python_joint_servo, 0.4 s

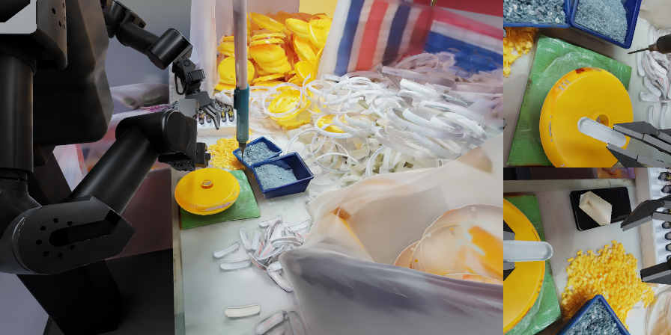R joints 2 -44 46 -140 -9 56 25, 232 -13 127, 17 66 -73, 97 -25 0, 19. L joints 14 67 -25 -135 17 34 -30, 275 157 134, 19 -61 -77, -97 -23 -7, 68. Camera 226 -718 613, 18 79 -59, 97 -23 -1
right.servo_j([0.041, -0.775, 0.797, -2.446, -0.153, 0.972, 0.429])
right.gripper.move(0.019)
left.servo_j([0.239, 1.168, -0.431, -2.360, 0.297, 0.599, -0.529])
left.gripper.move(0.068)

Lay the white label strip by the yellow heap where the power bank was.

right.servo_j([0.339, -0.889, 0.536, -2.512, -0.262, 0.864, 0.267])
right.gripper.move(0.006)
left.servo_j([0.355, 1.133, -0.327, -2.335, 0.387, 0.579, -0.350])
left.gripper.move(0.069)
